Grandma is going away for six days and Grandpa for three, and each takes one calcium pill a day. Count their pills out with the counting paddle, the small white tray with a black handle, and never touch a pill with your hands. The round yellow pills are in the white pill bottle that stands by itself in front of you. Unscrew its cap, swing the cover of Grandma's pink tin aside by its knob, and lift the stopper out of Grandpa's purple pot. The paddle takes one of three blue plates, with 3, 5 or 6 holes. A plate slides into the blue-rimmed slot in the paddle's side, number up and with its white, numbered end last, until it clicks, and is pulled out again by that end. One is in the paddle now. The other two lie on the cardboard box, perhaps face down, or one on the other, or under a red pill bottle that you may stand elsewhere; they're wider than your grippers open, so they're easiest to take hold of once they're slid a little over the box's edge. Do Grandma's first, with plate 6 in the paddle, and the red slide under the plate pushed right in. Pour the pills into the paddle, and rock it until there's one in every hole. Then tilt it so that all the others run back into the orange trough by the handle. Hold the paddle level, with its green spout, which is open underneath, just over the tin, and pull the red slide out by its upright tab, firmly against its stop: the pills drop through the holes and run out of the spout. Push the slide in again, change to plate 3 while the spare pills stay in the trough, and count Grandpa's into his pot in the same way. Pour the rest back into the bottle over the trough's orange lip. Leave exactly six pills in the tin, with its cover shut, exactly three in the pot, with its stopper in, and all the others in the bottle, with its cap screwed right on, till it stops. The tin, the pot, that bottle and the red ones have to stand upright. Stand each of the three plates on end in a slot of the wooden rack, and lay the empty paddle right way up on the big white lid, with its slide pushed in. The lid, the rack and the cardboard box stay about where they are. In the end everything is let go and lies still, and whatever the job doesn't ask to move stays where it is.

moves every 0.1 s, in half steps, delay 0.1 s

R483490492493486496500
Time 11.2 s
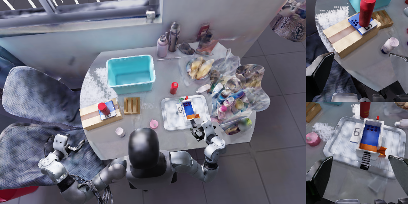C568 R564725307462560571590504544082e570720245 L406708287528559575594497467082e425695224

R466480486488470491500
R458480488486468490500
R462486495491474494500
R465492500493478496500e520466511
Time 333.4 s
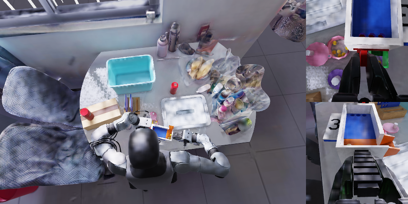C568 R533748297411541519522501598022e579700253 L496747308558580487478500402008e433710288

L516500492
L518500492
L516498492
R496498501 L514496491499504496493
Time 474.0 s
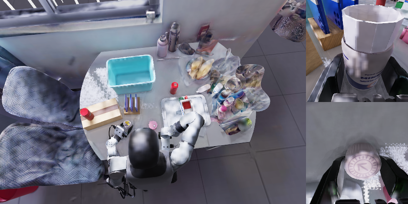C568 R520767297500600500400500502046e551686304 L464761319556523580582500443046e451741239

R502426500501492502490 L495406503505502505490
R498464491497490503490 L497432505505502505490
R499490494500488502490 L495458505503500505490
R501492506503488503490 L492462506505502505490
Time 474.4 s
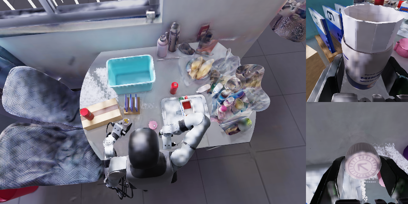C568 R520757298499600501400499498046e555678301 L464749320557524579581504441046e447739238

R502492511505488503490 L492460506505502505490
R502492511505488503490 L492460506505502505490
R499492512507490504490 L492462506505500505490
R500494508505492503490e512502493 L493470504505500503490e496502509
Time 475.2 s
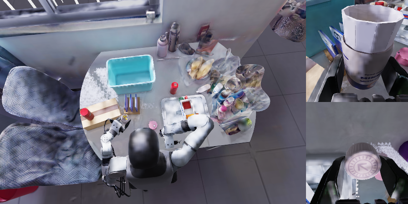C568 R520754300495600506401495487046e558677298 L463738323557524579579513439046e443739242

R492486517507490506490 L508476518504496509490
R492484517507490506490 L508474518504496509490
R494484517507490506490 L508474518504496509490
R495488513505492503490 L505482514504498507490
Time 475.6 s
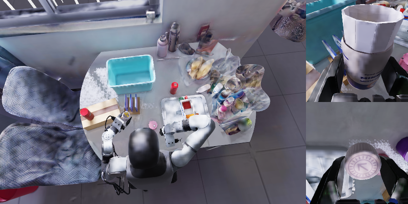C568 R520752303492599509402494481046e559675297 L465733326555524580578519441046e442739247

R492486515505492503490 L509486514504496507490
R488482516507490506490 L514488518504494509490
R485478519506490508490 L520486521506494510490
R487478519507490506490 L520488521506494510490
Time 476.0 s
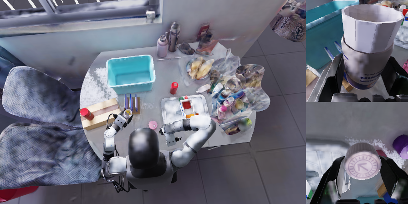C568 R519749304489599511403492475046e560674295 L468730329553525581578523442046e441739251

R487478519507490506490 L517488523506492510490
R487476519507490506490e508498492 L519486523506492510490
R487476519509490506490 L519488523506492510490
R488482516507492506490 L513492515502494507490
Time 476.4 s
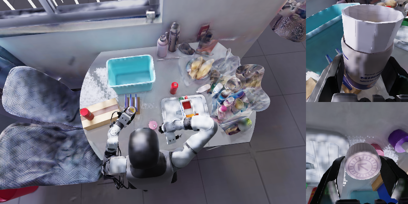C568 R517746306485598513405490470046e561672294 L472728332549525584578530446046e442739256

R488480516507492506490 L514498512504494507490
R485474519507492506490 L516502512504492507490
R480470522508492508490 L519500513508490510490
R478470521506490508490 L521500513508490510490e504498517
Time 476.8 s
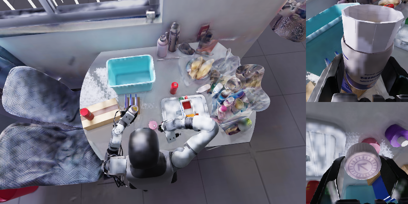C568 R516743308482597516407489464046e562671293 L475729334545526586579534449046e443739260

R478468521506490508490 L522500512508490510490
R480468522506490508490 L522502512508492510490
R482472516504494507490 L520500511506492508490
R480472514504494509490 L514506503506490508490
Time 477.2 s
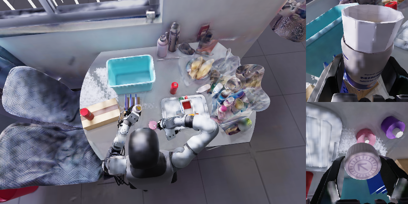C568 R513738311478596518410487458046e561670292 L479729336539525588579540453046e444739262

R478470515506492510490 L511514497506490510490
R475468517506492510490 L511520490506490510490
R475468519508490510490 L513516489508490510490
R475466519508490510490 L515514489510490509490
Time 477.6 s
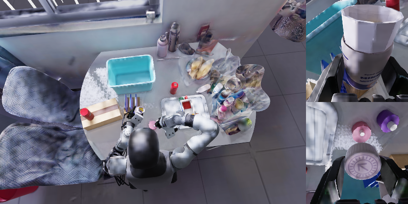C568 R510734313473594519413484453046e561669291 L482733335533526590579545458046e445740261

R475466519508490510490 L515514489510492511490
R479472518506494508490 L512510493508494508490
R480476514504494507490 L507508489507494506490
R479478511506492510490 L501512486507494504490
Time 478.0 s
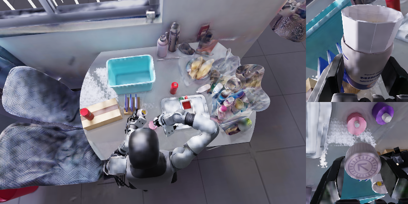C568 R507731315468593520416482449046e561668291 L484737332528525592577551462046e446741258

R477476511506492510490e501504502 L500514482507494506490
R477476511508492510490 L502512482509494506490
R477474511508492510490 L503512480509494506490
R478474513508492510490 L503514480507496506490
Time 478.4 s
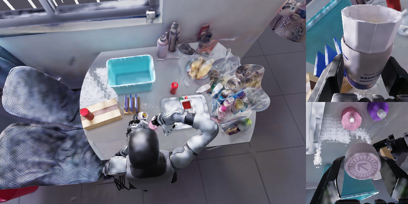C568 R505728315463591520419479444046e560668291 L484741328524525594577554466046e446741253

R481476512506492510490 L502512482507496506490
R481478512506494510490 L501510486507496504490e509500473
R478482507505492512490 L500504492505496503490e509502480
R474484506507490512490 L498496500506498501490
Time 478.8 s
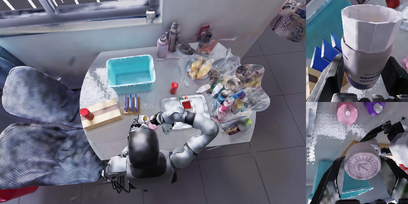C568 R502726316458589520423477440046e560668291 L485745325522524595576557468046e446741249

R472484506507490514490 L501490502
R472486504507490514490 L501492502
R474486504505490512490 L500494502
R478488505505490512490 L500494502
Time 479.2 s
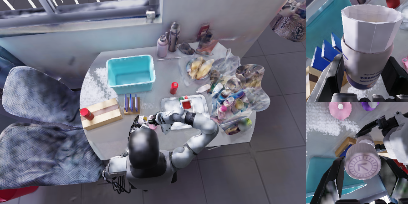C568 R499725315452586519428474436046e560668292 L485744325522523595576557469046e447741248

R484488506504494509490 L500494502
R486492509504498507490 L500494502
R485494511 L500494502
R485496511 L500494502
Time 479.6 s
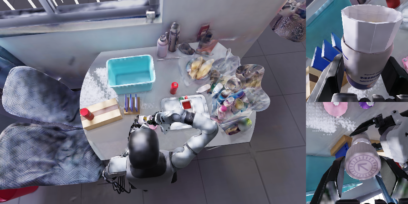C568 R497725315449584518431472433046e560669292 L485744325522523595576558469046e447741248

R487496511 L500494502
R486494513 L500494502
R487496511 L500496502
R487496511
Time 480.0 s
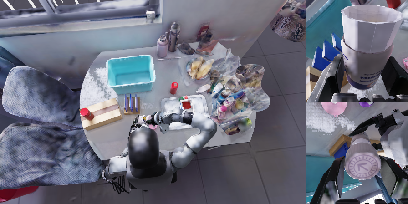C568 R496726316448584517432472432046e559669293 L485744325521523595576558469046e447741248

R487496511 Le510502492
R486496513 Le510502492
R488498514
R488498514 L498498501
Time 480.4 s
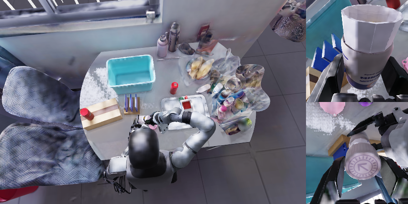C568 R495727316448584517432472432046e558670295 L485744325522522595576557469046e448741247

R488498514
R489496512
R493494511
R496492509
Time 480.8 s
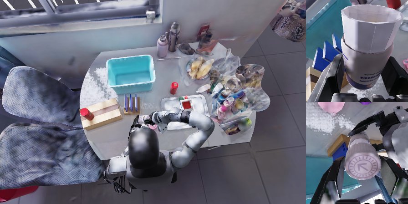C568 R493728317448584517432472432046e557670296 L485744325521522595576558470046e448741247

R496492509
R496492509
R496494509
R496494507
R496494507
R494492507
R496492507
R496492507
R494492507
R494492507
R494492507
R494492507
R494492507
R496492507
R497494505
R498496501
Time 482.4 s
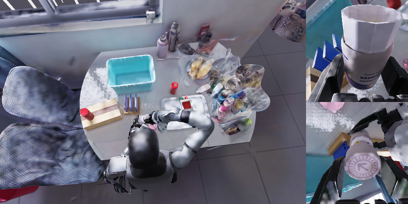C568 R493727318448583519432472432046e557670296 L485744325521522595576558470046e448741247

R498496501
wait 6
R497502497500498500490
R497506497
R497508497
R499508498
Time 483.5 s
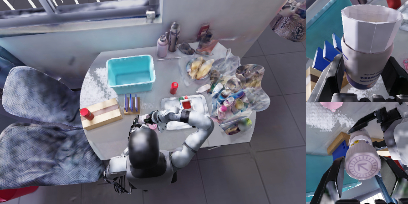C568 R493727318447583519432472432046e557670296 L485744325521522595576558470046e448741247

R499508498502498500490
R499510498
R499512498
R499510498
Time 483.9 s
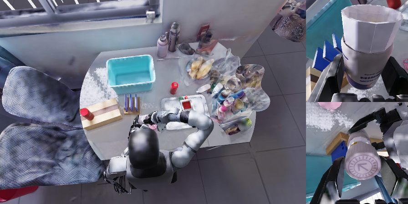C568 R492728317447583518433472431046e556671296 L485744325521522595576558470046e448741247

R500510502
R500510502
R498512501
R500510500
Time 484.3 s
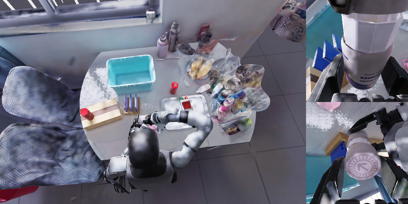C568 R491729317446582519433472431046e556671297 L485744325521522595576558470046e448741247

R500512500
R498512500
R500512498
R500510498
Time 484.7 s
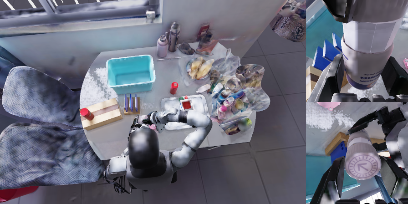C568 R491730318446582519433473431046e555672298 L484744325521523595576558470046e448741247

R503508497 L502496500
R503506497 L502496500
R503508497 L502496500
R503508497
R503506497
R503506497
R503506497
R501506496
R503506497
R501506496
R501504496
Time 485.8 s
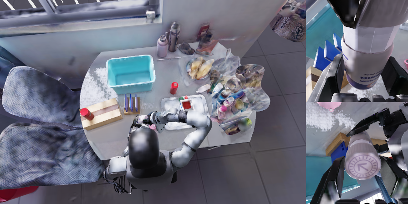C568 R491730318447582520433473431046e555672298 L484743325521522595576558470046e448741247

R501504496 L500506500
R501504496 L500506500
R501504496 L500504500
R501504496 L498504500
R499504496 L498504500
R500504498 L498504500
L500504500
hold
R500500500
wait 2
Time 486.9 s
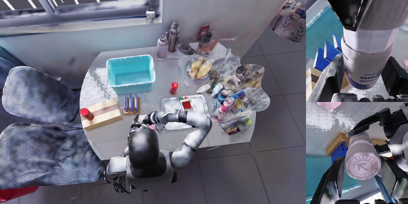C568 R491731318447582519433473431046e555672298 L484743325521522595576558470046e448741247

hold
R498502501
R497504503498498501490
R497504503
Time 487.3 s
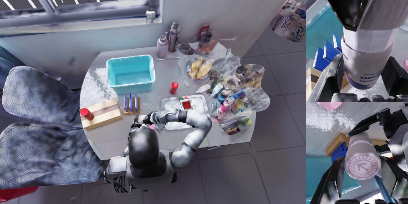C568 R491731318447583519433472431046e555672298 L484744325521522595576558470046e448741247

R497504503
R495506503
R495508503
R495506503
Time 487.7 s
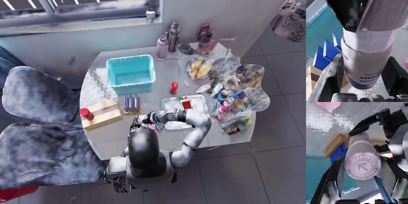C568 R490732318446583517433471431046e555672299 L484744325520523595576558470046e448741247

R500500500 L504494499
R500500500 L504494499
L504492499
L504494499
L504494499
R501502502495498503490 L504494499
R501502502493494504490 L504494499
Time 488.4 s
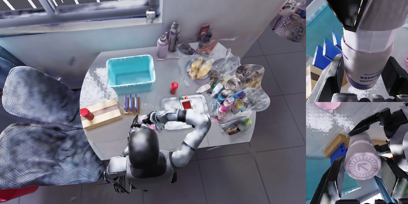C568 R490732318446582517434471431046e554673299 L484745325520523595576558470046e448741247

R500506502493494504490 L504494499
R499506504
R497506505 L494504501
R499506504 L494504501
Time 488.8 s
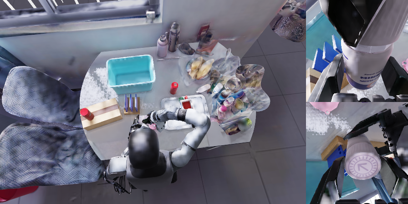C568 R490733318444582512436467430046e554673299 L485743325522522595576558469046e448741247

R497506505 L496502501
R497508505
R495508505
R497508505
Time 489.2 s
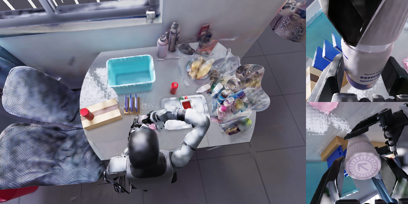C568 R489734318443582512437466431046e554674300 L484744325521523595576558469046e448741247

R495508503 L500496500
R495510503 L502496500
R495510503 L502494500
R497510503 L504492501
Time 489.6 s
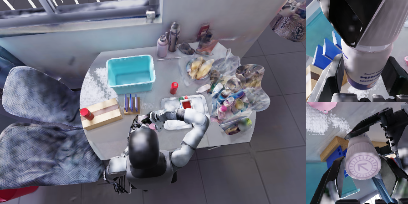C568 R488735319443581512436466431046e553675301 L484745325520524595575558470046e448741246

R495510503 L506492501
R495508503
R495508503 L501496502
R495506503 L501494502
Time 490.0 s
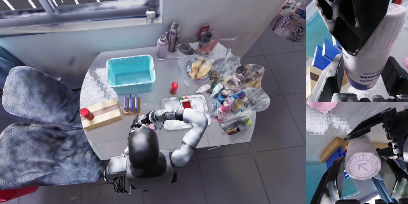C568 R488736319444582512436467431046e552675301 L484745325520524595575558469046e448741247

R497506503 L504492501
R498504501 L504492501
R500504502 L506492501
R500504502 L506490501
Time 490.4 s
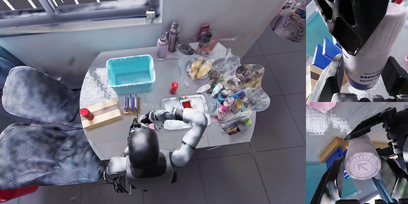C568 R487736319443581512436466431046e552676302 L483745325520524595575558470046e448741246

R500504502 L506490501
R500504502 L506490501
R500504502 L506490501
L506490501
R500504502 L506490501
R498506501 L506490501
R498506501489518502490 L506490501
R498504501476536505490 L506490501
R498502500465550508490 L506488501
R498500501463552509490 L508486502507502498490
R498500501465552510490 L508484502507502498490
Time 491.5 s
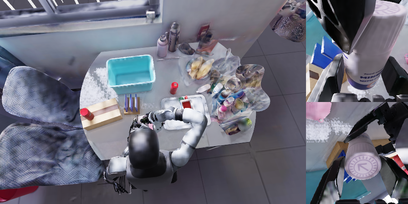C568 R487737319444582512426457448046e552677302 L483746325519526595575558469046e448741246

R498498501465554510490 L508484502507502498490
R498498501463554509490 L508482502507502498490
R498498501463554509490 L508482502507502498490
R498496501463554509490e513520499 L508482502507502498490
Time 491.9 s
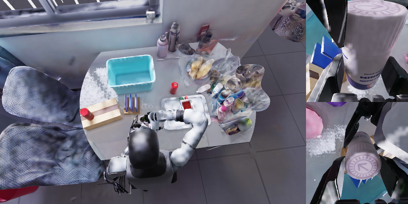C568 R487737319444582512418446483046e553679302 L483746325519526595575559469046e448741246

R499496504465554510490e513520499 L508482502507502496490
R497494503465554510490 L508482502507502496490
R497494503465554510490 L507480504507502496490
R498496501463554509490 L510482502507504496490
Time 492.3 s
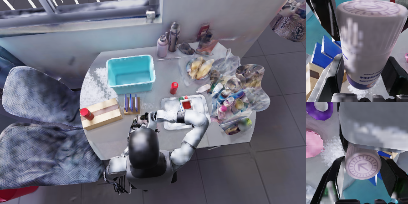C568 R487737319444582512421443520046e555681302 L483746325519526595575559469046e448741246

R498496501463554509490 L510484502507504498490
R498496501463552509490 L510482502507504498490
R498498501463554509490 L510484502505504497490
R496496501464554512490 L508484502507502498490
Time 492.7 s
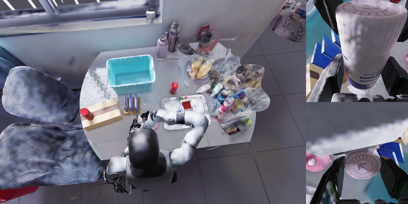C568 R487737319444582512435448555046e555683302 L483746325519526595575558469046e448741246

R498496501464554512490e499520504 L508484502507502496490
R498494501464552512490e499520504 L508482502507502496490
R497494503465552510490 L508482502507502496490
R497492503476536506490 L508482502507502498490
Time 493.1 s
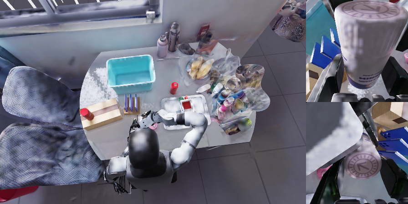C568 R487738319444582511458460581046e555685302 L483746325519526595575558469046e448741247

R499494506489520503490 L508482502507502498490
R501494506497508503490 L508482502507502498490
R501496506 L506484501507502498490
R500494508 L506484501509502498490
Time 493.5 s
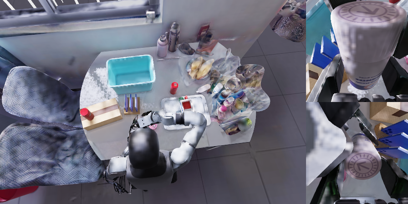C568 R487738319444582511467466588046e554686303 L483746325519526594575558468047e448741247

R498494508 L506482501509502498490
R498494508 L506482501509502498490
R500494508 L508484502507502498490
R500494508501504502514 L508484502507502498490
